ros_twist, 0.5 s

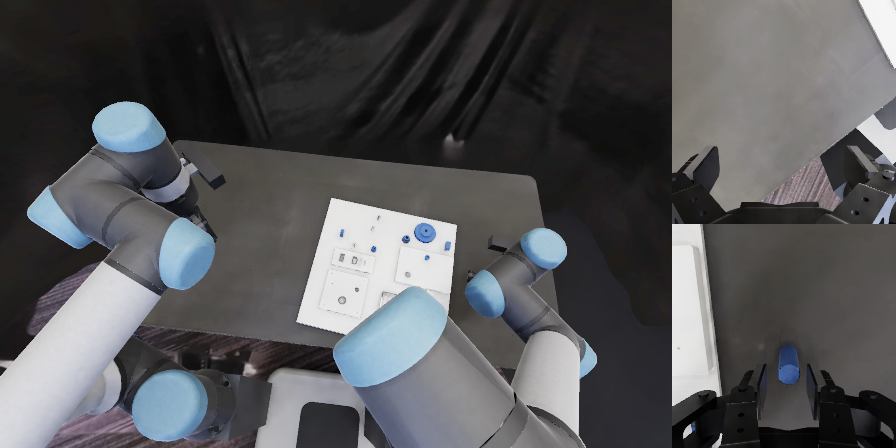R 321 -409 66, -1 0 -100, -17 -99 0, 29. L 324 255 297, -3 0 -100, -66 -75 2, 85. Camera 40 -42 951, 44 3 -90, 10 -100 2

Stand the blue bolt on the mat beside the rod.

right_twist: {linear: {x: 0.002, y: 0.002, z: 0.013}, angular: {x: 0.00, y: 0.00, z: 0.00}}
right_gripper: {position: 0.029}
left_twist: {linear: {x: 0.000, y: 0.000, z: 0.000}, angular: {x: 0.00, y: 0.00, z: 0.00}}
left_gripper: {position: 0.085}
